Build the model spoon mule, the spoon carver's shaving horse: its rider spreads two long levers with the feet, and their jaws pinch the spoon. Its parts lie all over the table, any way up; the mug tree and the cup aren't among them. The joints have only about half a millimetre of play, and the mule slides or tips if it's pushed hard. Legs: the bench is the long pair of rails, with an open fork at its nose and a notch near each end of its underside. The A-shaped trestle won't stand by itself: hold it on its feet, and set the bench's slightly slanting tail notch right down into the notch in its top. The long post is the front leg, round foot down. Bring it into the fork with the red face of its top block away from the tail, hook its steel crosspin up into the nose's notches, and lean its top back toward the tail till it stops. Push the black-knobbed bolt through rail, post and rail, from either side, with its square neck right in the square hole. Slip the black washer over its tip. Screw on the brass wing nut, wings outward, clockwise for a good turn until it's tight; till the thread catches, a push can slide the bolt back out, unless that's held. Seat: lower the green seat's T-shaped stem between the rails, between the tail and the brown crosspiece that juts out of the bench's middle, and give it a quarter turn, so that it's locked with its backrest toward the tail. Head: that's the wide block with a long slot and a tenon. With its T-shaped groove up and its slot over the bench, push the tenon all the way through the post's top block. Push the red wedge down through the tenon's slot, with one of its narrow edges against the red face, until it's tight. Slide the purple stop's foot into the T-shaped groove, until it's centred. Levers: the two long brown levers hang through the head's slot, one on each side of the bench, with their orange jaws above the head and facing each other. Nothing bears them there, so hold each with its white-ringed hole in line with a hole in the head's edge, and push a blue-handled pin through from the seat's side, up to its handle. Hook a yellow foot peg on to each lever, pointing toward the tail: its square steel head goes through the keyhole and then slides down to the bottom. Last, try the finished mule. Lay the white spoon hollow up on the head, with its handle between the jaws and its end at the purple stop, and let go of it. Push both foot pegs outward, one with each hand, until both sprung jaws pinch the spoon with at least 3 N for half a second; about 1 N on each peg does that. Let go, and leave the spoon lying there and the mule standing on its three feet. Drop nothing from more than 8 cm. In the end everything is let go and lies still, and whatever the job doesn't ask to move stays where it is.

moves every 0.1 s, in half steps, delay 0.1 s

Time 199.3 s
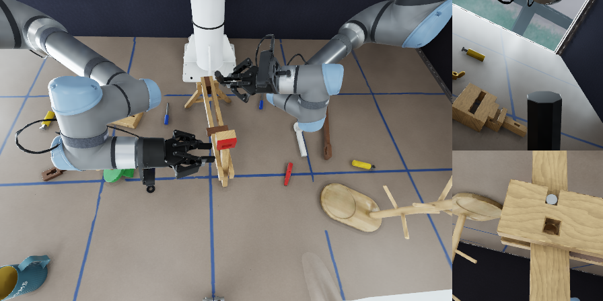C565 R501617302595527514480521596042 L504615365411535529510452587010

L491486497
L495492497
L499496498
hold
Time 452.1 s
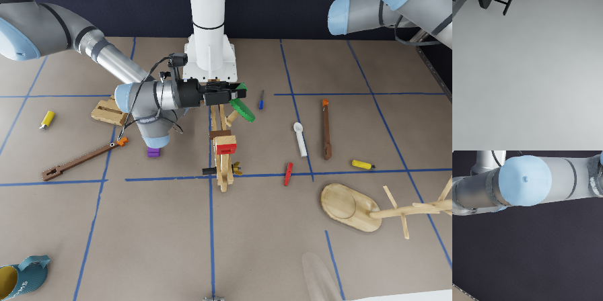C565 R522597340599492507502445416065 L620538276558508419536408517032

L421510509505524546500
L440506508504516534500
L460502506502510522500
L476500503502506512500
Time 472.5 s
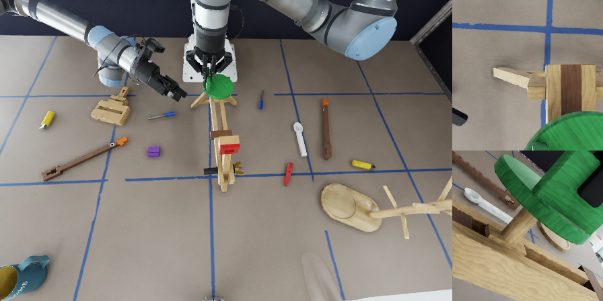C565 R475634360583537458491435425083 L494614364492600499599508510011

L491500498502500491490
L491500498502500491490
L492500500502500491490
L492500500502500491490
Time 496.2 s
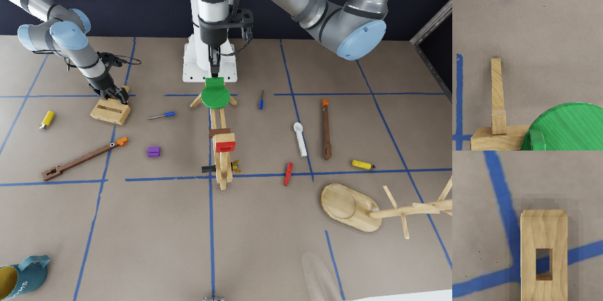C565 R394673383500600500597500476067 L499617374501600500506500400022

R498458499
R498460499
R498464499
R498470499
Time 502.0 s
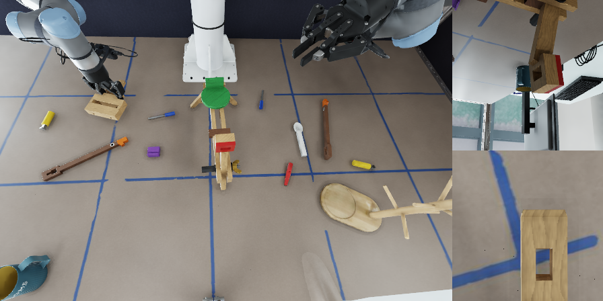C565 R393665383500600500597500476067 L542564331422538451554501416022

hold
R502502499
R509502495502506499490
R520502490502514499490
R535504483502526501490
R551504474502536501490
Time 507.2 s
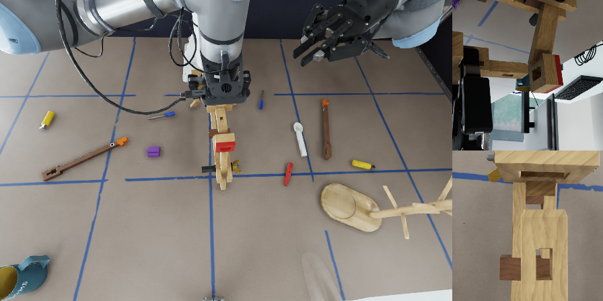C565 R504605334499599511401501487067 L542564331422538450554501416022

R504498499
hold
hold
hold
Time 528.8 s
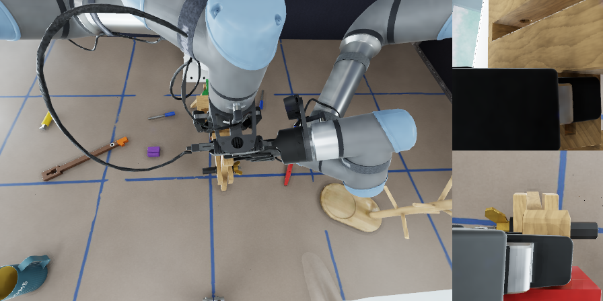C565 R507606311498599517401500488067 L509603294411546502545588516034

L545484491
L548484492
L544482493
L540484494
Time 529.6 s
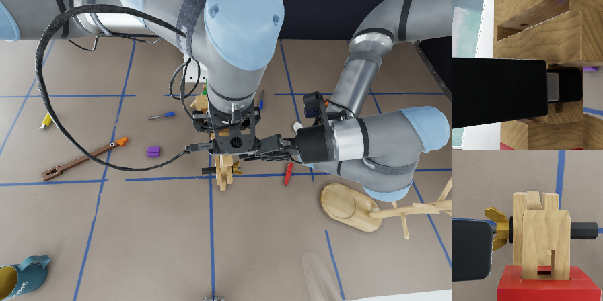C565 R507606311497599517401499489067 L517600293411546502545588516034

R502500501500500500511 L513498496
R502500501500500500511 L510498497
R502500501500500500507 L508500498
L508500498
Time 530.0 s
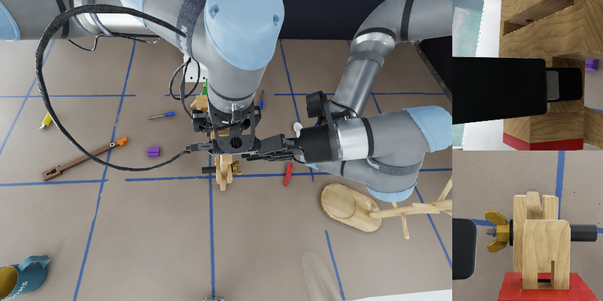C565 R507606311497599516401499489078 L518599293411546502545588516034

L508500498
L506500498
hold
hold
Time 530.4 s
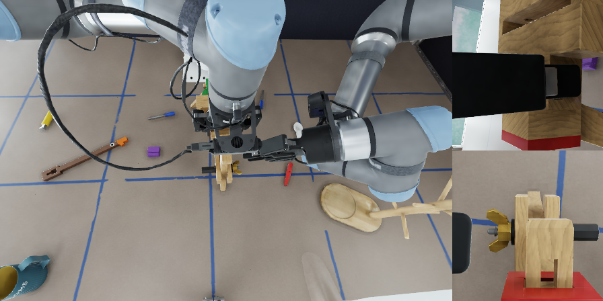C565 R507606312497599517401499489078 L519599293411546502545588516034

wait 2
R499492498
R499484496
R499478496
R498472494
R498470492
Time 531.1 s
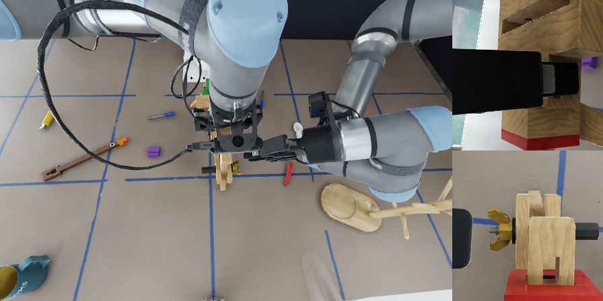C565 R507605312497599517401499489078 L519599293411546502545588516034

R498472492
R498474494
R498476494
R500476494
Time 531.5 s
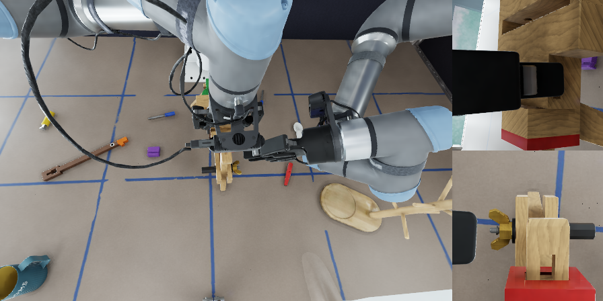C565 R507602311497599517401499489078 L519599293411546502545588516034

R500478494
R500478494
R498482494
R498484494
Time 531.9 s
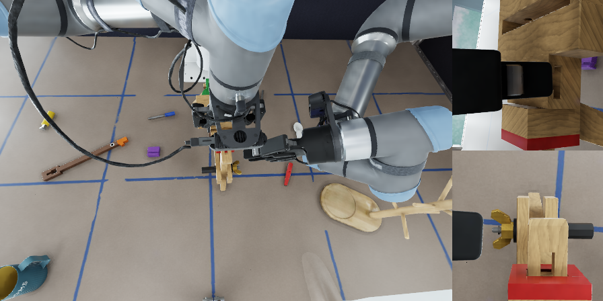C565 R508600311497599517401499489078 L519599293411546502545588516034

R496486495
R496486495
R496486495
R499486496
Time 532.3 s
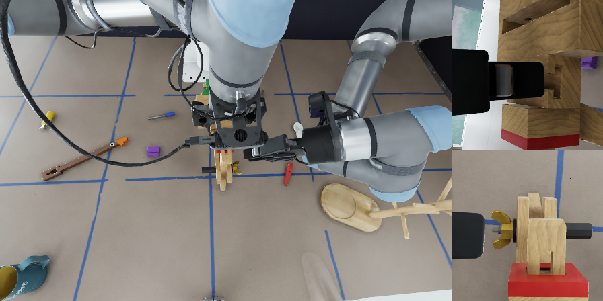C565 R508599311497599517401499489078 L519599293411546502545588516034

R499488496
R499488496
R499488496
R499490496
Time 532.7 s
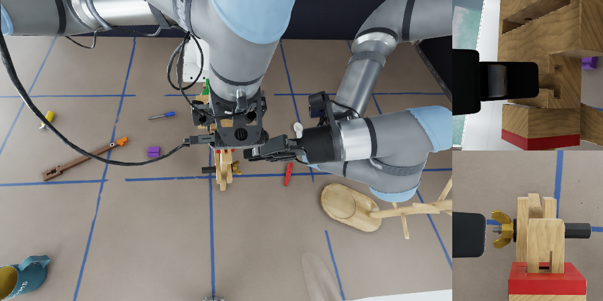C565 R508598310497599517401499489078 L519599293411546502545588516034

R499490496
R499488496
R496488495
R496488495
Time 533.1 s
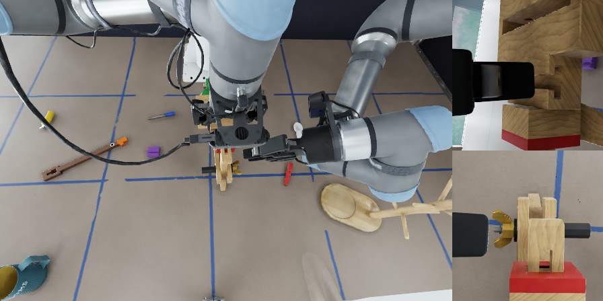C565 R508597310497599517401499489078 L519599293411546502545588516034

R496488495
R499490496
R499490496
R499492496
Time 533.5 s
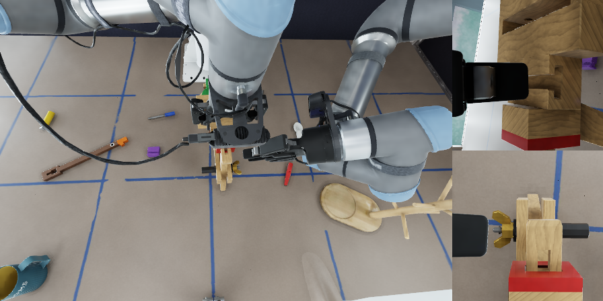C565 R508596310497599517401499489078 L519599293411546502545588516034

R499494496
R497496497
R497496497
R497498497
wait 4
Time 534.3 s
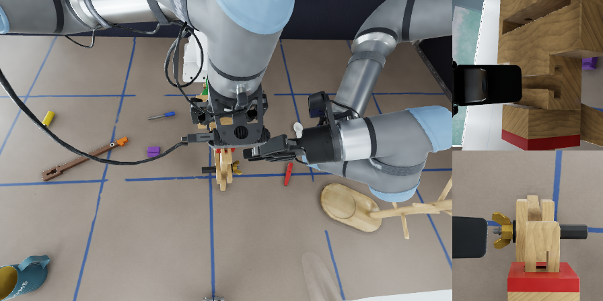C565 R507595309497599517401499489078 L519599293411546502545588516034

hold
L502506499496496501500
L505518494491492505500
L512534490482482510500
L525552486472474510500
L542564486462464511500
L559570487455458509500
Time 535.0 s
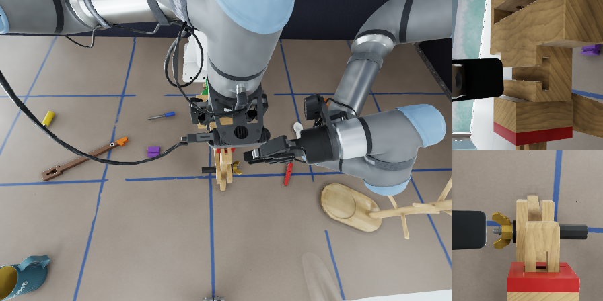C565 R507595309498599516401499489078 L520602292410543494542590513034

L576570490450454507500
L586562495450454500500
L587550499455458497500
L574536503465468496500
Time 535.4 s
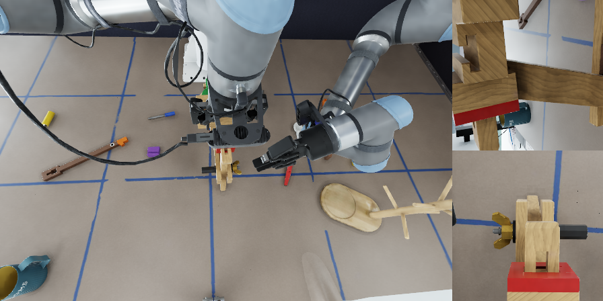C565 R507595309498599516401499489078 L527610290412536469537593502034

L553524503478478496500
L532514503487488498500
L520508503493494498500
L511504501
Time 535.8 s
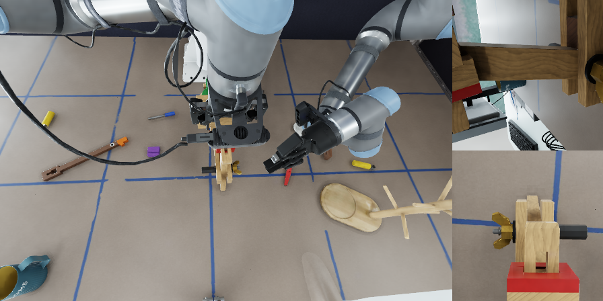C565 R507595309498599516401499489078 L534613290416533456539592495034

L506504500
L504502501
hold
hold
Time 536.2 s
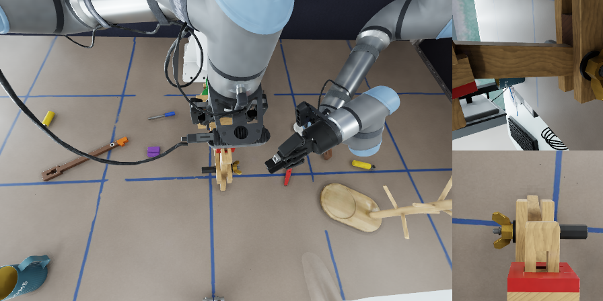C565 R507595310498599517401499489078 L535614290417533455539592494034

hold
L500502500
L501508498498498492500
L507518496495496485500
L513530494490494474500
L521544494487494462500
L530554495483494451500
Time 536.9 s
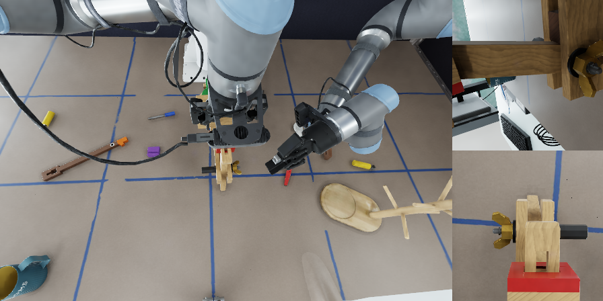C565 R507595310497599517401499489078 L536616290419537453544589493034

L541564498482496441500
L552572505480498433500
L565576514482502424500
L578578523482506420500
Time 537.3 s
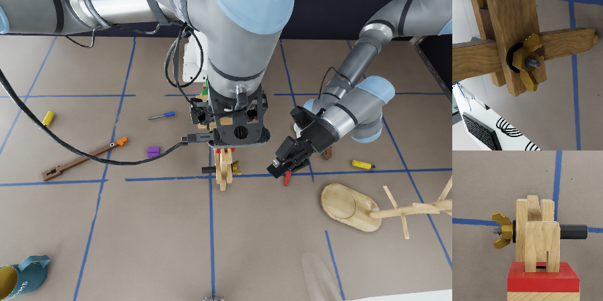C565 R507595310497599517401499489078 L540623289431550448564576488034

L589576534485510415500
L599572546489514414500
L606566554493518412500
L608558562498520415500
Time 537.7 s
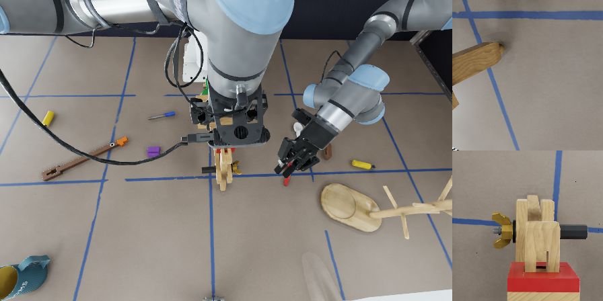C565 R507595310497599517401499489078 L551632293450568446585549482034

L609548566499522421500
L603538567504522428500
L594528562505520438500
L579520554506518450500
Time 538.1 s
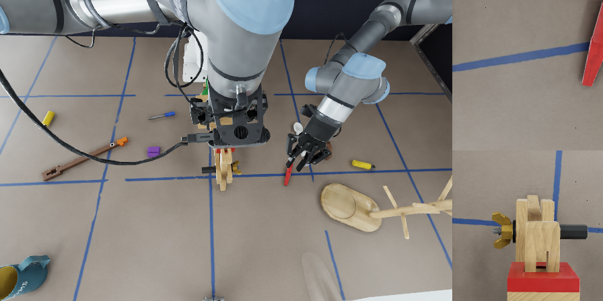C565 R507595310497599517401499489078 L563639300471581449595518473034

L558512541504514463500
L537508527504510478500
L522504517502506487500
L511502507502502493500
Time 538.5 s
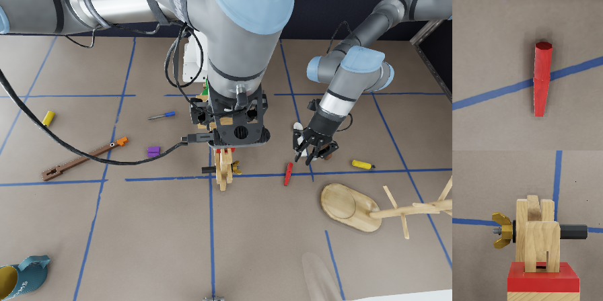C565 R507595310497599517401499489078 L571641306482586452595502468034

L505500503
hold
hold
hold
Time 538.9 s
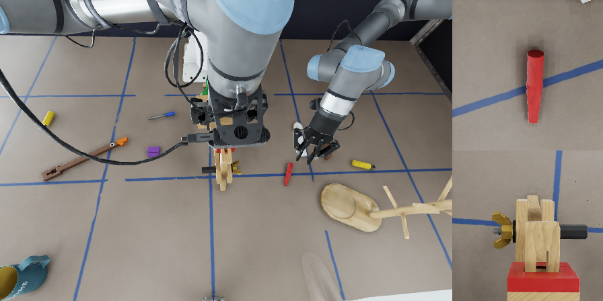C565 R507595310497599517401499489078 L572641307484587453594500467034

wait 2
L500532506
L506604527505502503500
L518674553509502503500
L525692563511502503500
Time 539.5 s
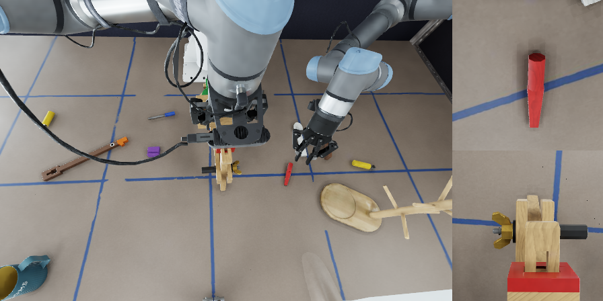C565 R507595310497599517401499489078 L572645307483587454594501467034

L525656555509502502500
L520604540507502502500
L513560523
L508530512
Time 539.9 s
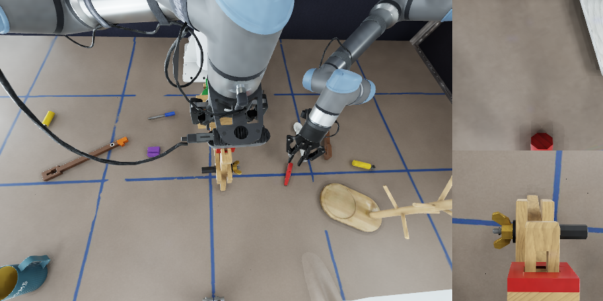C565 R507595310497599517401499489078 L574664314482588457594503466034

L506516507
L504510505
L503506503
L502504501
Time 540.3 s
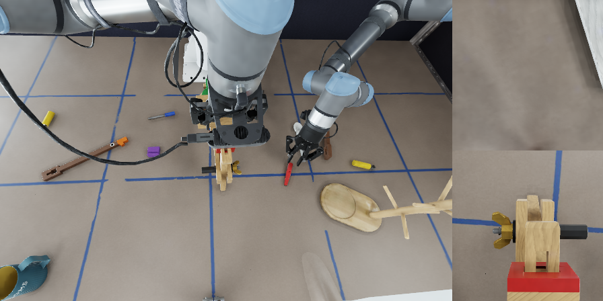C565 R507595310497599517401499489078 L575667315481589458594504466034

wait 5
L499502496
L496508495
L495514491
L492520488
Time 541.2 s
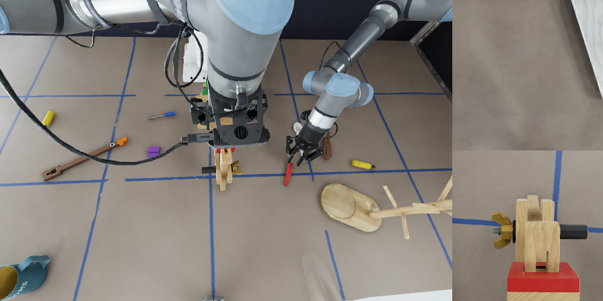C565 R507595310497599517401499489078 L576668315481589458594504466034

L492526486
L492530486
L492526488
L493520490
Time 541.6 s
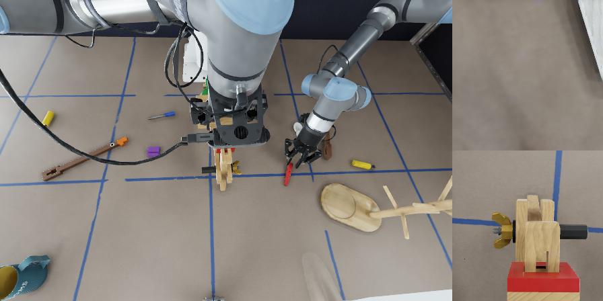C565 R507595310497599517401499489078 L575670313482589458594503466034

L493514492
L494512493
L494508495
L495504497
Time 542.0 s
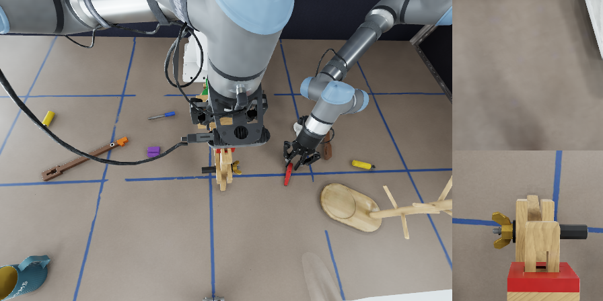C565 R507595310497599517401499489078 L575673312482589458594503466034

L496502499498500501466
L496500499498500501466
L498500499498500501466
hold
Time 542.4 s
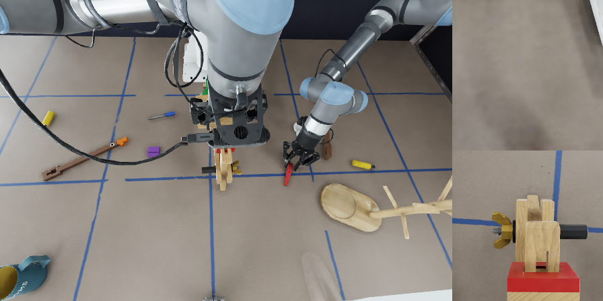C565 R507595310497599517401499489078 L574673312481589458594503466030

L500500500500500500474
L500500500500500500485
L500500500500500500485
L500500500500500500485
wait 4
L500494500
L501488502
L501478502
L503468503
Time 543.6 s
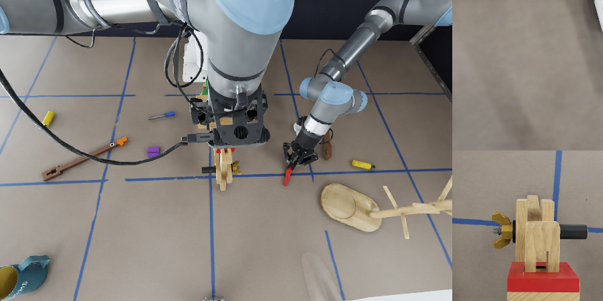C565 R507595310497599517401499489078 L574673312481588457594503466015

L505462503
L507458502
L507458502
L507460502
